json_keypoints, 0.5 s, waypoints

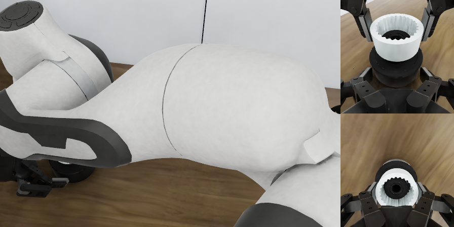R 452 276 84, 0 -1 -100, -87 -50 1, 65. L 436 306 23, 40 -68 -62, -86 -51 0, 82. Camera 53 23 793, 57 7 -82, 13 -99 0
{"right": {"points": [452.2, 277.0, 204.3, 488.6, 296.9, 84.0, 415.2, 254.6, 84.6]}, "left": {"points": [387.8, 387.5, 96.7, 391.6, 280.1, 22.7, 479.9, 331.9, 22.9]}}

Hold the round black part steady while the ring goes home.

{"right": {"points": [452.8, 277.5, 180.9, 478.6, 292.4, 60.8, 426.3, 262.6, 61.0]}, "left": {"points": [388.6, 386.7, 96.3, 396.0, 281.4, 22.9, 475.8, 327.8, 22.5]}}
